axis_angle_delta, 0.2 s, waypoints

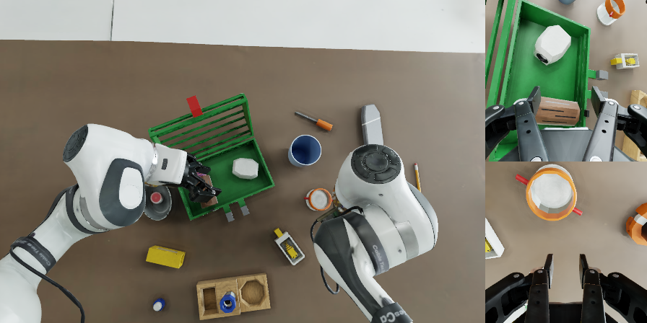R 436 -265 100, -25 -17 -95, 46 -89 4, 33. L 520 60 93, -10 -60 -79, -79 -43 43, 66. Camera 449 0 875, 16 -2 -99, 2 -100 2

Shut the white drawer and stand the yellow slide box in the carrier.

right position: 0.3 3.8 0.9; rotation: -0.76 0.50 0.42 4.7; gripper: 3.3
left position: -1.9 1.8 0.4; rotation: 0.01 0.63 0.78 9.4; gripper: 6.7
